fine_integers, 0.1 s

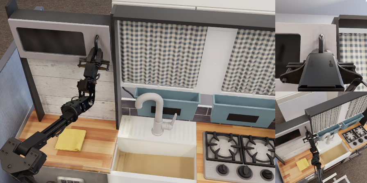R 364 -83 410, 86 -6 51, -7 -100 0, 10. Camera -368 -301 988, 70 8 -71, 12 -99 0
36447,-8273,41013,15313,-494,26713,985

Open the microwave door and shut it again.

35615,-8194,40976,15281,-570,26561,0
